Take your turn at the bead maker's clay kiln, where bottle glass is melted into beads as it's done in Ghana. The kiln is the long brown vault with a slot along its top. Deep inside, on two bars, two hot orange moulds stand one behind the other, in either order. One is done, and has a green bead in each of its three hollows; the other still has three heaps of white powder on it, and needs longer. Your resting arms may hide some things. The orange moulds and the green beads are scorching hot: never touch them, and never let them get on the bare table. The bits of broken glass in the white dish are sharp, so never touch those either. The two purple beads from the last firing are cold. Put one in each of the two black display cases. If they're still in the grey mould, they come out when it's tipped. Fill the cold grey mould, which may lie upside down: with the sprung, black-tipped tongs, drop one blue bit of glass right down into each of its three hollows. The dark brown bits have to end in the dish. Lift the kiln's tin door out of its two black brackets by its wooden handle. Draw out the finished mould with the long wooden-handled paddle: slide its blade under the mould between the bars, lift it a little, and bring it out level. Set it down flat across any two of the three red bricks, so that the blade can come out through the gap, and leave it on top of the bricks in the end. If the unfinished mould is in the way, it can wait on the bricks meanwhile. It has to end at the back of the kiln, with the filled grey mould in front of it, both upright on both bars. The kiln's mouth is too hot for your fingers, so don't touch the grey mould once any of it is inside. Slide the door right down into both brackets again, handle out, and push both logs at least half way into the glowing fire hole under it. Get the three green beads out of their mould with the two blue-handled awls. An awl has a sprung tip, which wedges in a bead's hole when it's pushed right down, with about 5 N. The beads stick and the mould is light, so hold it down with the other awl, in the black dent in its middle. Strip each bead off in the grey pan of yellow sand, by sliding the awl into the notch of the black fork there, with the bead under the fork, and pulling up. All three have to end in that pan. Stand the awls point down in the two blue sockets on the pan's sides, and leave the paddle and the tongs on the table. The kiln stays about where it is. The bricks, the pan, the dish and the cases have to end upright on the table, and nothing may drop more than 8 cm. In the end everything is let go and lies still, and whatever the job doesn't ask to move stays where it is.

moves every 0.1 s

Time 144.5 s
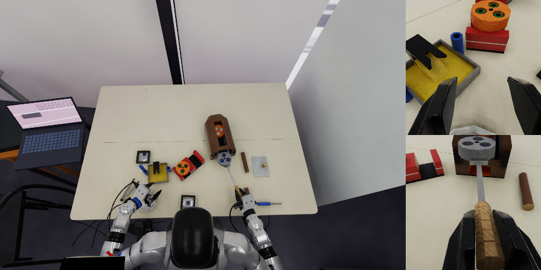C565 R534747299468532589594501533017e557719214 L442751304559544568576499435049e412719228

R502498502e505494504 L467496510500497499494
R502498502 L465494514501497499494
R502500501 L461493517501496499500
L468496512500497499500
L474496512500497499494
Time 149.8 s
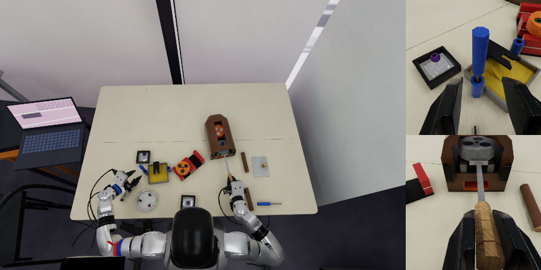C565 R527747314482533593598500519017e561728235 L419746318556541572579498439038e410719243

R497500509
R498500508
R497500509
R497500509
R497499509e500501511
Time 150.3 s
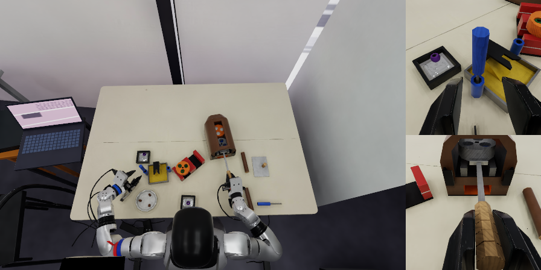C565 R526748317482533593598500519017e560730238 L419746318556541572579498439038e410719243

R498499506e501499508
R499501504502500500490
R499502503
R500503503
R499504503
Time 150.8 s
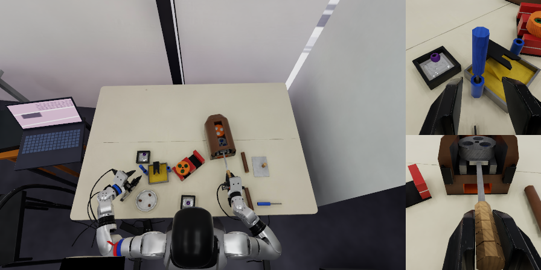C565 R526750318483533593598501518017e560731239 L419746318556541572579498439038e410719243

R499505502
R499506502
R499504501
hold
R499499502
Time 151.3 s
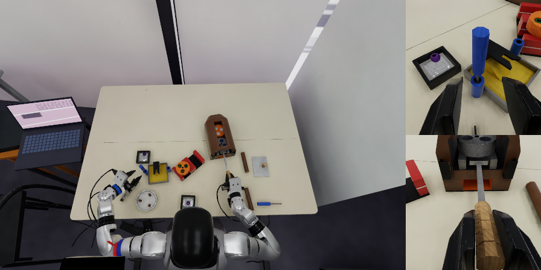C565 R526752318483532593598501518017e559732238 L419746318556541572579498439038e410719243

R499498502
R499498502
R499498501
hold
hold
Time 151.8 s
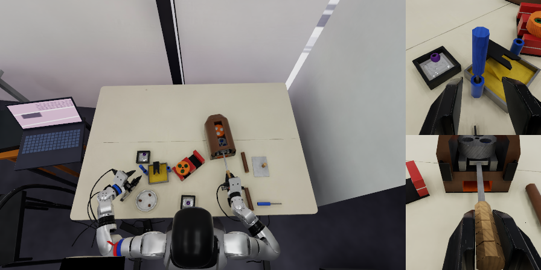C565 R526752318483532593598500518017e559731238 L419746318556541572579498439038e410719243

hold
hold
R502499491500499500490
R504498482500498501490
R507495479501496501490
R508493481503495501490
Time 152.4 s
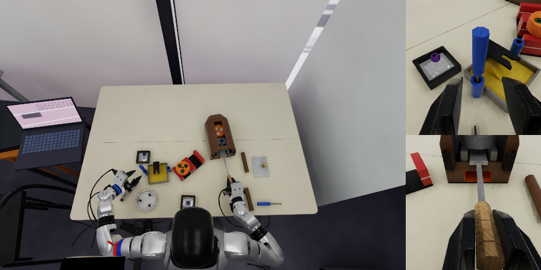C565 R527753312480533592598501521017e561728232 L419746318556541572579498439038e410719243

R510494482503494501490
R512494483503493501490
R514494486503492501490
R515495487502492500490
R514496486502492500490
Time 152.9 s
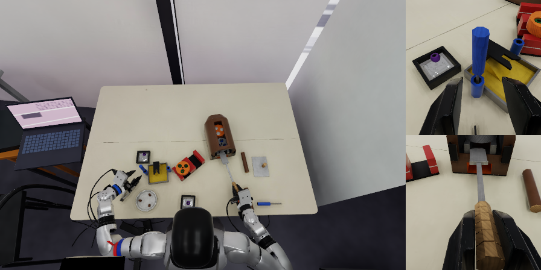C565 R532752303469532590595501532017e563719224 L419746318556541572579498439038e410719243

R512497484502491499490
R505500481502490499490
R497504477502489498490
R484511475501487498490
R475517473500485498490
